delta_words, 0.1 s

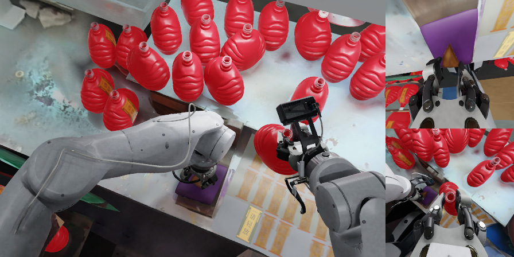R 203 731 301, -22 65 73, 96 -1 29, 24. L 14 957 260, -7 99 -12, 83 -1 -56, 35. Camera 1037, 0 92 40, 100 0 0

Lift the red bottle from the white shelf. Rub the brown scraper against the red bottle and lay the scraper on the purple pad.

R tipaway 0 close 24 L left 5 down 8 near 1 tipnear 1 ccw 1 tipleft 1 close 35
